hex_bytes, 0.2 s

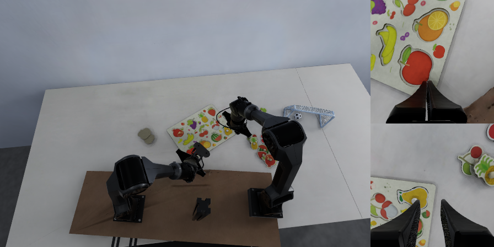R 235 912 433, 10 99 8, 65 0 -76, 26. L 22 957 297, 7 88 47, 73 27 -62, 0. Camera 976, -1 89 46, 100 1 0

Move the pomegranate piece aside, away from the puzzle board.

8639587D87B27F2988BC58067FC8037F37EF7FAFFF
